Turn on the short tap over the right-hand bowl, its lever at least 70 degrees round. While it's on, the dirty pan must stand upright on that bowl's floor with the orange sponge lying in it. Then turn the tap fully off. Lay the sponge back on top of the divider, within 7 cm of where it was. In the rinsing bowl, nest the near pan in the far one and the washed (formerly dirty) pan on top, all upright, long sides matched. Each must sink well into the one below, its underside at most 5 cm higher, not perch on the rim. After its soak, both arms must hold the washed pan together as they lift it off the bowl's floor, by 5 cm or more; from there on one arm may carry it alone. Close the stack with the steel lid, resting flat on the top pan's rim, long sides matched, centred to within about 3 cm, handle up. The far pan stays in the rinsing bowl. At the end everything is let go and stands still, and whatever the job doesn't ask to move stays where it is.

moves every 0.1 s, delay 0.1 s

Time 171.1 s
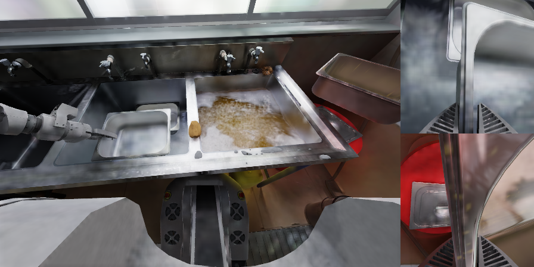C556 R691581334525580555440468574024e606464275 L394634329532586539592462508023e379532227 E500557

L504507511501500498490e500511508
L503507517501499497490e500513513
L505506521502499497490e500514515
L507505525502500498490e501515518
L508505528502501498490e501515522
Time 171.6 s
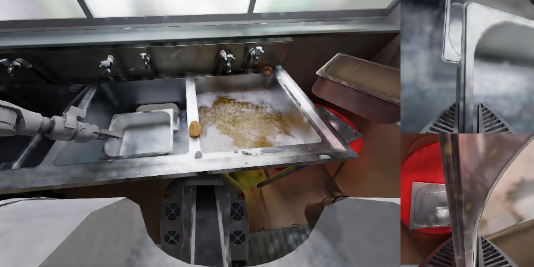C556 R691581334525580555440468574024e606464275 L397641333536585538591458508023e379538233 E500557

L509503532502501498490e502514524
L510500535503501498490e502512527
L509499536503501499490e503510528
L509497537502502499490e503507530
L508495537502502500490e504504533
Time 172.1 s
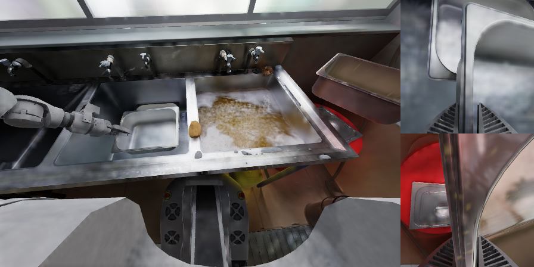C556 R691581334525580555440468574024e606464275 L402646344539584537590456506023e380544244 E500557

L506489539503502501490e504500531
L503488537503502502490e504497530
L501487535502502502490e504495529
L501485532502502502490e504493527
L499484530502502502490e504491523
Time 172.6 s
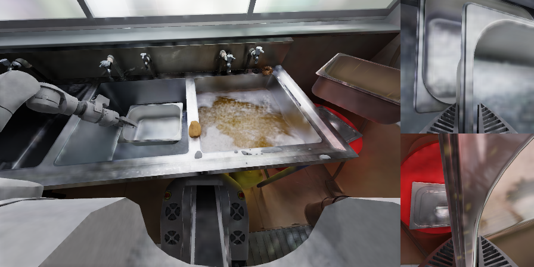C556 R691581334525580555440468574024e606464275 L405647359538586534591459502023e382545260 E500557

L497485526502501502490e503491519
L496486521502501502490e502492514
L497488516e502493510
L498492510501500501490e501496505
L499494506e500498502
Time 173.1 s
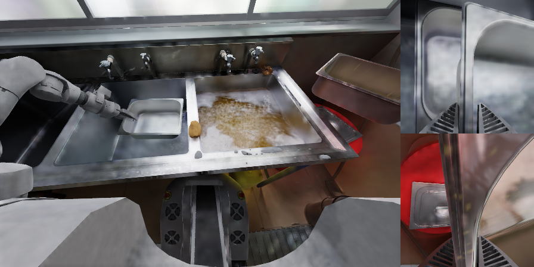C556 R691581334525580555440468574024e606464275 L405644367536587534592461499023e384542269 E500557

L499498502
hold
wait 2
L499501503e501500502
L496505512500498498490e504502510
L494509523501495496490e508503521
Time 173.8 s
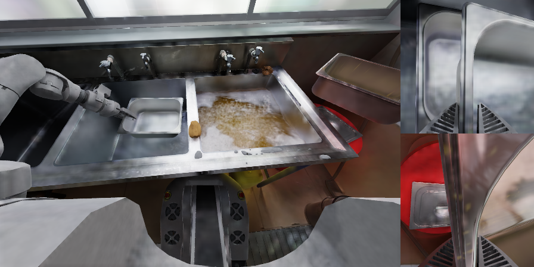C556 R691581334525580555440468574024e606464275 L404644368536587534592462500023e385541271 E500557

L494508534502494495490e512500530
L492506538502496496490e517496539
L491498538502497497490e521490543
L492488536502499499490e522484541
L489483530502500501490e522481537
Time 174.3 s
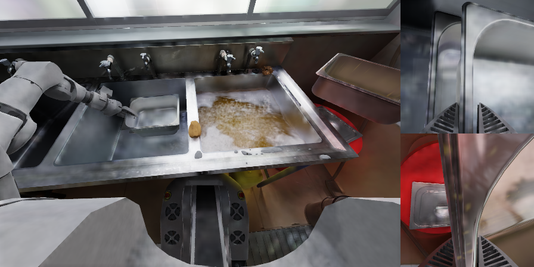C556 R691581334525580555440468574024e607464275 L398651380538586535590458507023e391540286 E500557

L491481524502501501490e519481529
L493483517502501501490e513487518
L500489511e505494507
L502496504
L501498501
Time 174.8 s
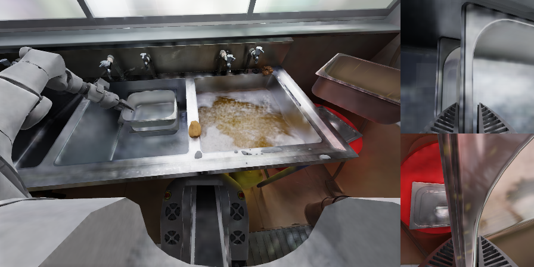C556 R691581334525580555440468574024e607464275 L395646387536586536591459506023e398535297 E500557

hold
hold
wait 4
L499504501499499502490
L499508502499499503490
L501510502499499503490
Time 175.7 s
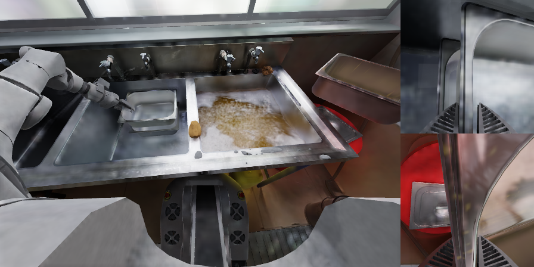C556 R691581334525580555440468574024e607464275 L394646388534587536592461507023e398535297 E500557

L502507501
L503507499499500503490
L503507500499500503490e500502499
L502509498499501503490e500501500
L498505501500500504490
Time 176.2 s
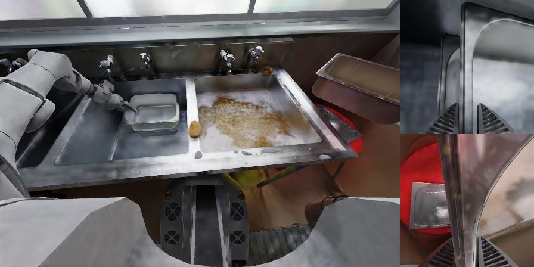C556 R691581334525580555440468574024e607464275 L395651387530589534594466508023e398537297 E500557

L499503503
L499507499499501502490
L499506500
L501502503501500501490
L500501503
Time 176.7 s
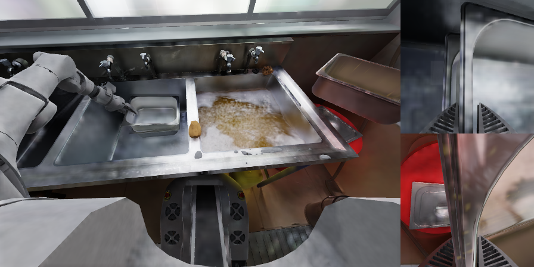C556 R691581334525580555440468574024e607464275 L394653388526590533595469508023e398538297 E500557

L499504499500500502490
L498504500
L501503500e501496502
L500503500
L495498504
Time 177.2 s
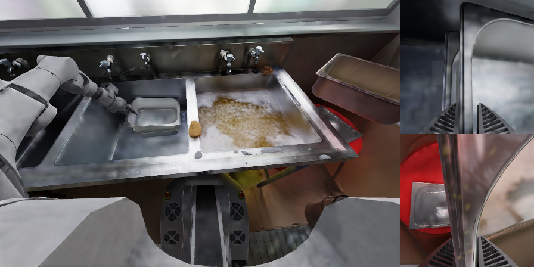C556 R691581334525580555440468574024e607464275 L395656387525591533595471508023e398539296 E500557

L497499504
L498501502501500502490
L498501502
L498502500e502497502
L498503500e503496504
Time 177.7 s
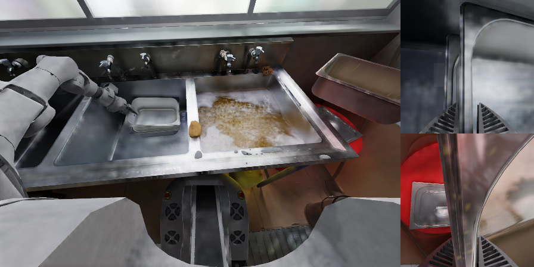C556 R691581334525580555440468574024e607464275 L395657387524591533596472508022e398538296 E500557

L495498505
L496498505501500502490
L498500503
L499500503
L500500502
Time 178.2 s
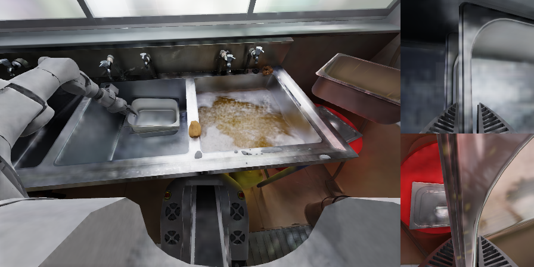C556 R691581334525580555440468574024e607464275 L394658387523591533596473508022e398538296 E500557

L500499502
L500499502
L500499502
L500499502
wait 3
L499498501500500500540
L499497501500500500540
L495499500500500506538
L490503497498500512512
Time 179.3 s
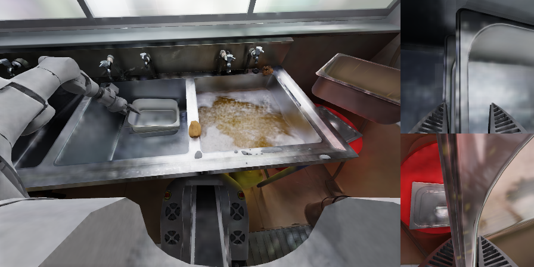C556 R691581334525580555440468574024e607464275 L394656390521591535596474508058e398538297 E500557

L491508490497501511500
L495510491497501507500
L495513491497500505500
L496513493498500505500
L496513493498500504500e501499501
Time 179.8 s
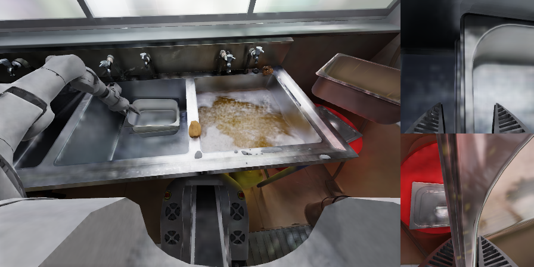C556 R691581334525580555440468574024e607464275 L390659389508594533599489508065e397540294 E500557

L497514494498500504500e502498502
L492504500500499504500
L495506499
L497511496
L498513495
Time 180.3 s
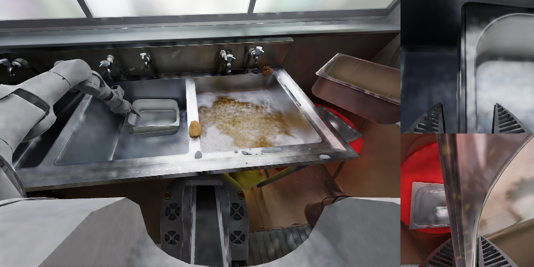C556 R691581334525580555440468574024e607464275 L390663389504594533599493508065e398540295 E500557

L498513495
L498512495
L498511495
L498511495
L498510495
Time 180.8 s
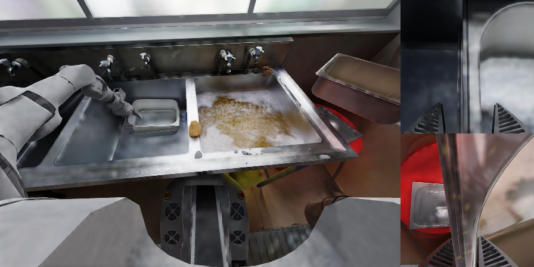C556 R691581334525580555440468574024e607464275 L389667389504594533599493508065e399542297 E500557

L498509495
L497509494e502497503
L498509494e502497503
L495502499
L496502499
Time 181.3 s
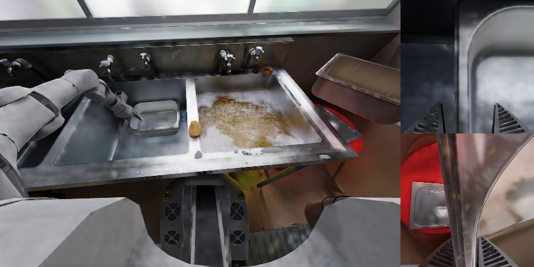C556 R691581334525580555440468574024e607464275 L390671388504595532599493507065e401542298 E500557

L497504497
L498505497
L498505497
L498504497
L498504497
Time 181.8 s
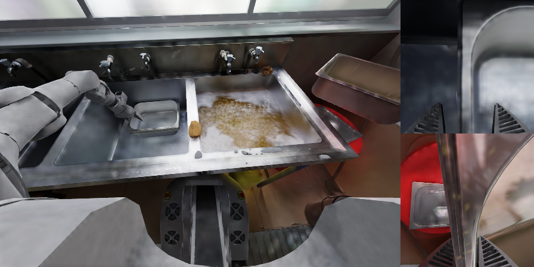C556 R691581334525580555440468574024e607464275 L389672388504595532599493508065e401543299 E500557

L498504497
L498504497
L497504496
L497504496
L497505496
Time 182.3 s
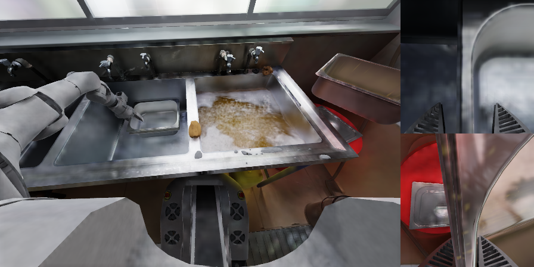C556 R691581334525580555440468574024e607464275 L389673388504594533599493508065e402543299 E500557

L498505496
L498505496
L498504496
L498503496
L498502496
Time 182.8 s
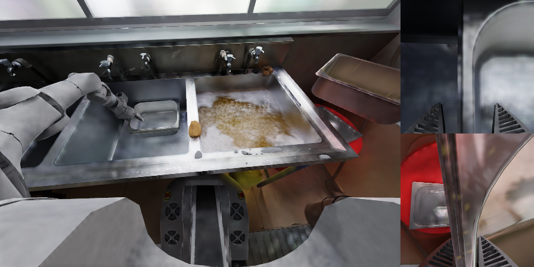C556 R691581334525580555440468574024e607464275 L389674389504594533599493508065e403543300 E500557

L498502496
L498502496
L498502496
L499501497
L499501497
L499501498
hold
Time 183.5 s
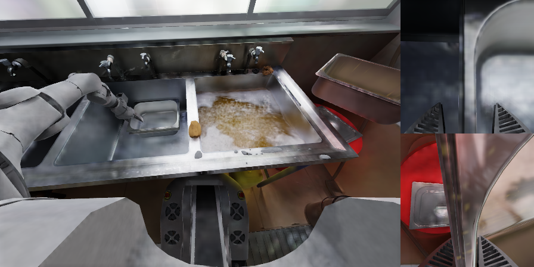C556 R691581334525580555440468574024e607464275 L389675388503595532599494508065e403543299 E500557

hold
hold
hold
L501480490500500500510
L501460479500500500510
L493454469500501502505
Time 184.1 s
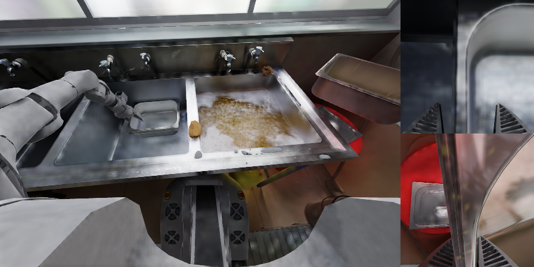C556 R691581334525580555440468574024e607464275 L391669386505594532599492508072e398542295 E500557

L491456466
L492456467501500501500
L492455469503499500500
L491455468506499500500
L491455470509498500500
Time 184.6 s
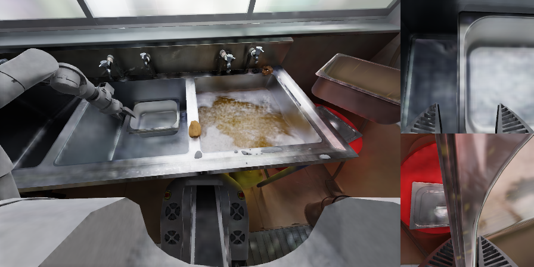C556 R691581334525580555440468574024e606464275 L391645372506593536599491507074e384532273 E500557

L490456468509498500500
L496463454507499499500e492528427
L500457444508499498500e492544417
L496445435510498497500e493549406
L484455437508496498500e494536415
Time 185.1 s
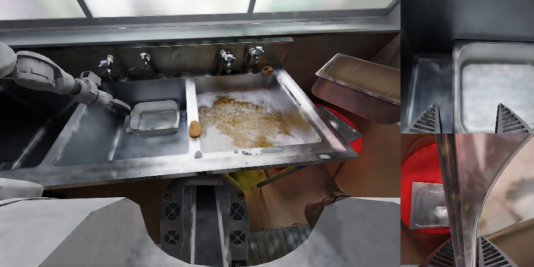C556 R691581334525580555440468574024e606464275 L395626371509587549599487504074e380530254 E500557

L472467442505494500500e495521427
L468463438506494500500e499519425
L476459439507495500500e502518427
L487478455503497500500e503512452
L496504475
